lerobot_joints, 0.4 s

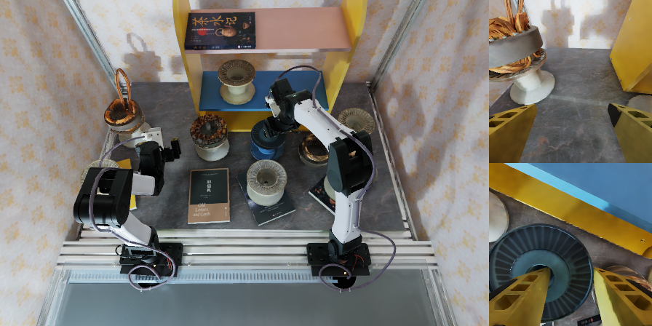R joints 23 114 97 -54 1 0, 421 -123 118, 30 12 -95, 40 -92 1, 54. L joints 0 90 22 46 -11 -4, 388 316 88, 91 15 -38, 16 -99 -1, 93. Camera -177 -13 949, 48 1 -87, 0 -100 -1
{"right_j1.pos": 23.1, "right_j2.pos": 114.1, "right_j3.pos": 97.0, "right_j4.pos": -53.7, "right_j5.pos": 0.9, "right_j6.pos": -0.3, "right_grip.pos": 58, "left_j1.pos": 0.1, "left_j2.pos": 90.1, "left_j3.pos": 22.0, "left_j4.pos": 45.9, "left_j5.pos": -11.2, "left_j6.pos": -3.6, "left_grip.pos": 100}

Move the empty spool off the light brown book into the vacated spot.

{"right_j1.pos": 22.7, "right_j2.pos": 114.8, "right_j3.pos": 94.6, "right_j4.pos": -50.8, "right_j5.pos": 0.2, "right_j6.pos": -0.6, "right_grip.pos": 13, "left_j1.pos": 0.1, "left_j2.pos": 90.1, "left_j3.pos": 22.0, "left_j4.pos": 45.9, "left_j5.pos": -11.2, "left_j6.pos": -3.6, "left_grip.pos": 100}
